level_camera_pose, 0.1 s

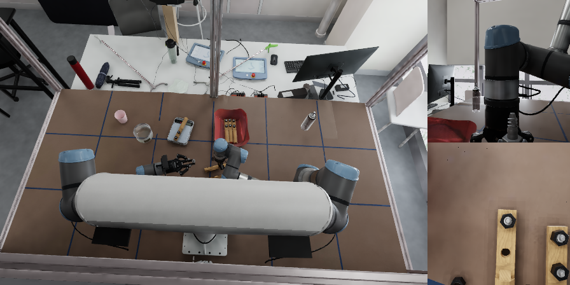R 61 1537 557, 1 100 0, 29 0 -96, 41. L -102 1387 514, 98 0 21, 21 0 -98, 21. Camera 1609, 1 91 42, 100 -2 0
R515884389501600500529500404041 L474847379598500521521500402021

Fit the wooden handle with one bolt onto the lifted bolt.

R522891391501600500526500403040 L474847379598500521521500402000
